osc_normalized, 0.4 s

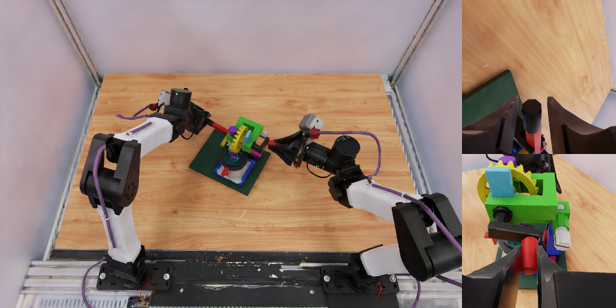R 316 -77 200, 47 88 1, 88 -47 2, 17. L 483 134 98, 71 -16 -68, 55 -48 69, 32. Camera -172 22 954, 52 2 -86, 1 -100 -2

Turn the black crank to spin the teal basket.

[-0.003, 0.000, 0.000, -0.004, -0.002, -0.004, 0.95, 0.000, 0.000, 0.000, 0.000, 0.000, 0.000, 0.24]
